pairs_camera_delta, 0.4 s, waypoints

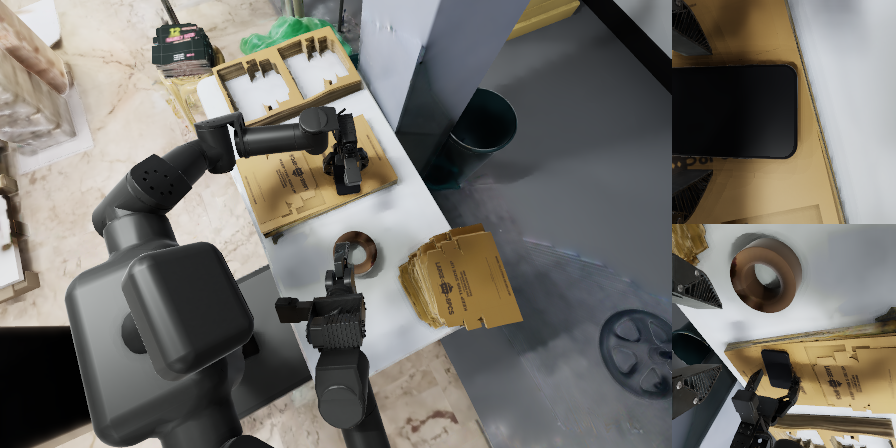R 24 73 761, 10 -42 90, -19 -90 -39, 54. L 31 -181 1093, 0 29 96, -99 16 -5, 101. Camera 1030, 0 -30 -96

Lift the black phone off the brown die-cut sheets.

R: position x=+0 y=-1 z=-1 rotation rx=+0.0 ry=+0.0 rz=+0.0 grip=-1 | L: position x=+0 y=+3 z=+10 rotation rx=-0.2 ry=-0.2 rz=-0.3 grip=-1
